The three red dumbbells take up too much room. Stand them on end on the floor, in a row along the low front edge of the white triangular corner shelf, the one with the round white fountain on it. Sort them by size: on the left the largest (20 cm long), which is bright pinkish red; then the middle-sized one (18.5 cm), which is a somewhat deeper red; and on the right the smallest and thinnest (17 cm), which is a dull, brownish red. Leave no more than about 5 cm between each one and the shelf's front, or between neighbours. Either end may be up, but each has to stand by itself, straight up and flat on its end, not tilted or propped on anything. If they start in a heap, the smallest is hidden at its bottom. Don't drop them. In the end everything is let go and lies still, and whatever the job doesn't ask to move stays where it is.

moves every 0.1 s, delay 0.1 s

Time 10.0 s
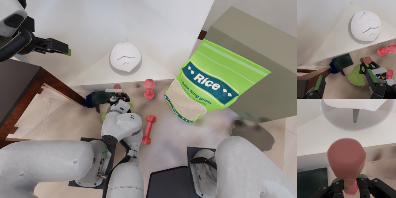C569 R455678334494550586600500507027e505593194 L421588331504588548599501490087e424546181

R499496501
R498494502
R497491502
R499494501
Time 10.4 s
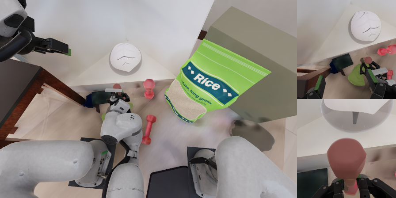C569 R455677334494550586600500507027e505592194 L421588331504588548599501490087e424546181

hold
hold
hold
hold
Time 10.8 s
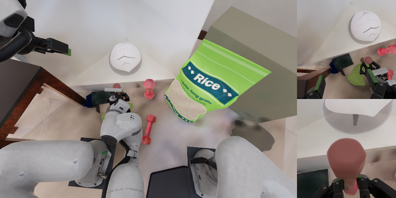C569 R455676334494550587600500507027e505592194 L421588331504588548599501490087e424546181

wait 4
R507501503500502498490
R514502507499503496490
R530509514499511496490
R541515519500518497490
R548518520501525500490
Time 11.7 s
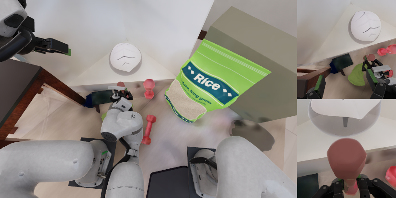C569 R465678338507550586600495495027e505592195 L421588331504588548599501490087e424546181

R543515519502526504490
R537512517501522503490
R531511517501517502490
R517511512501508502490
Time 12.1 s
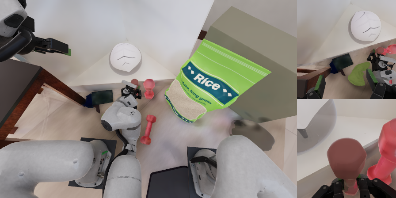C569 R483683346534549580592499462027e502597200 L421588331504588548599501490087e424546181

R509511507
R501510501
R502509501
R501509501e498500506
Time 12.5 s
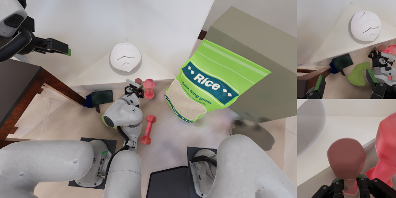C569 R487687348537549579591500458027e501599203 L421588331504588548599501490087e424546181

R500509501e498499507
R501507501
R500505501
R500505500
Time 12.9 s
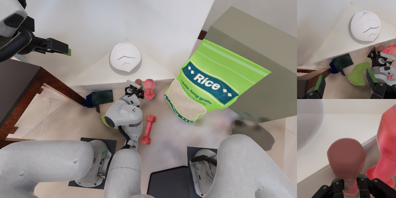C569 R487689348537549579591500458027e501599204 L421588331504588548599501490087e424546181

R501504501
R502503501
R501503501
R501503501
R501503501
R501503501
R501503501
R501503500
